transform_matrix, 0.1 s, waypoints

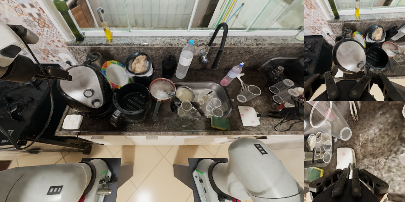R 328 -732 41, 29 30 -91, -12 -93 -35, 9. L 347 361 398, 49 -1 -87, -3 -100 0, 88. Camera 67 0 716, 49 0 -87, 0 -100 0
right matrix: 0.950 -0.118 0.289 0.328 -0.208 -0.930 0.303 -0.732 0.233 -0.348 -0.908 0.041; gripper: 0.009
left matrix: 0.873 -0.031 0.487 0.347 -0.027 -1.000 -0.015 0.361 0.487 0.000 -0.874 0.398; gripper: 0.088

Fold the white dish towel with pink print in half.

right matrix: 0.950 -0.117 0.288 0.326 -0.207 -0.930 0.304 -0.730 0.232 -0.348 -0.908 0.043; gripper: 0.000
